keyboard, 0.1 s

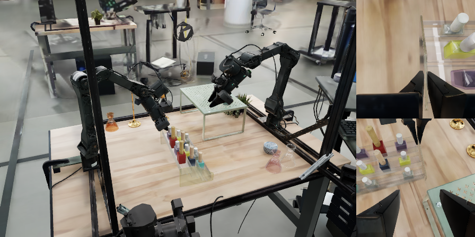R 146 572 1195, -67 74 -3, -3 1 100, 45. L -56 705 1193, 48 87 13, 29 -1 -96, 4. Camera 789, 0 48 88, 100 0 0

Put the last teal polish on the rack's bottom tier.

R> d18 r10 w17 e1 l1 L> x4
